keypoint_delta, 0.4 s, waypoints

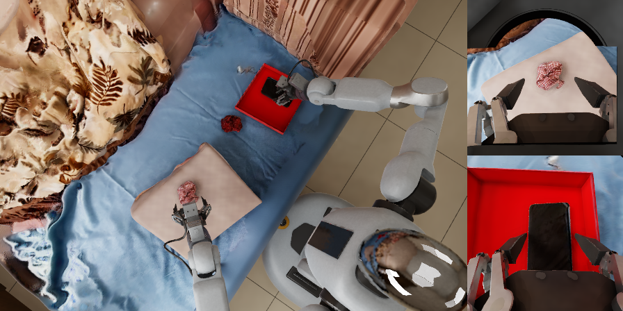R 196 1473 545, -41 86 32, 51 -7 86, 92. L -168 1329 57, -26 72 64, 96 10 28, 98. Camera 1517, 0 99 17, 100 0 0

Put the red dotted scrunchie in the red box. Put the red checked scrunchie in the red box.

R504474500500502496505501503 L500500500
